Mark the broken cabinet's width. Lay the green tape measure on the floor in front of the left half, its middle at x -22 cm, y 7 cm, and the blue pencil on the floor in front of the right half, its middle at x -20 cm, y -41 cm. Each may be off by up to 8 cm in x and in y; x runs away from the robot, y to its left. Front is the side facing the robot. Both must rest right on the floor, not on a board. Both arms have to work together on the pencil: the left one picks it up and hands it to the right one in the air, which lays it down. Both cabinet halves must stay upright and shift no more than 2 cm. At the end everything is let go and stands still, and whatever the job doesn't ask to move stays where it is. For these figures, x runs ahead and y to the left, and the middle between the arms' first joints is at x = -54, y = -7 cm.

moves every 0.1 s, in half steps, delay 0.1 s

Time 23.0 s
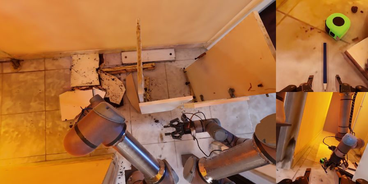C581 R553743224403521487482476595045 L444803235468593480447500585045

L484516492
L485514493
L485514493
L487512494
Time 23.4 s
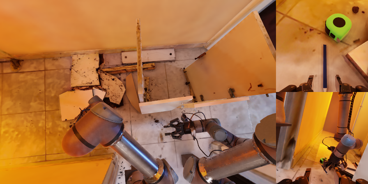C581 R553743224403521487482476595045 L442805233468593480447500585045

L489512495
L490510493
L492510495
L492508495
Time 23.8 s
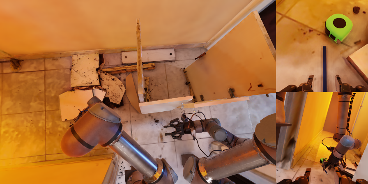C581 R553743224403521487482476595045 L441807233468593480447500585045

L493508496
L494506498
L494506498
L494506498
